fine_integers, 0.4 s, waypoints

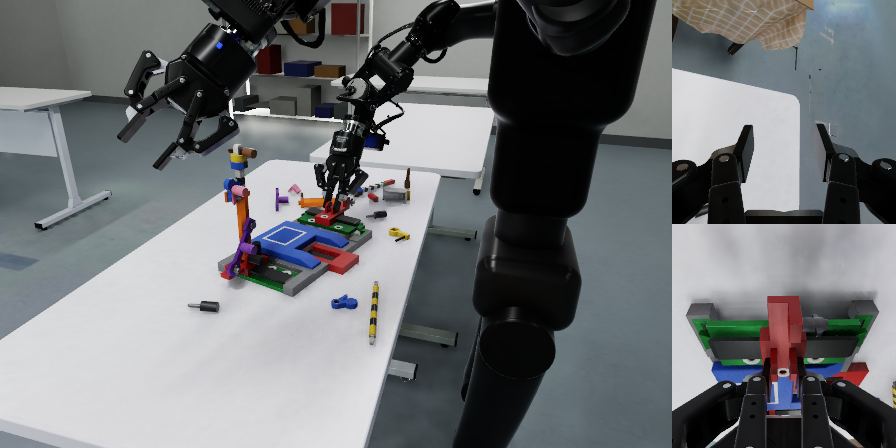R 418 -44 70, 6 51 -86, -98 18 4, 23. L 445 474 323, 44 59 -68, 79 10 60, 49. Camera 28 912 470, 34 -85 -40, -93 -37 0
41781,-4361,6983,-17185,20862,5140,2336,44543,47424,32271,16831,23189,12619,4878

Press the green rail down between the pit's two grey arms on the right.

41834,-4459,6565,-17233,20883,5150,1294,44552,47407,32288,16815,23196,12609,4970
